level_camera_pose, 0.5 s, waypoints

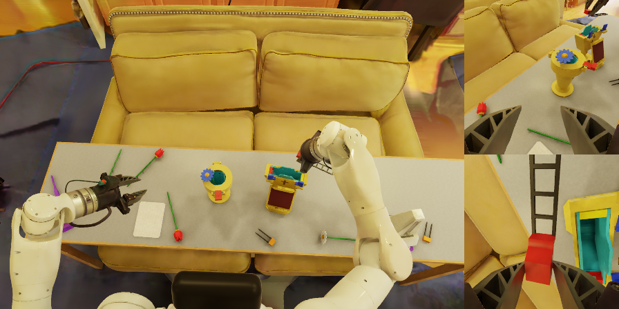R 226 1037 542, -18 92 34, -44 24 -87, 26. L -298 983 397, 66 57 49, 60 0 -80, 44. Camera 1450, -1 89 46, 100 1 0
R556759385482592534456524413026 L426746349566557549560500420044

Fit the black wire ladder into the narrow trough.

R526757379472590533473526407000
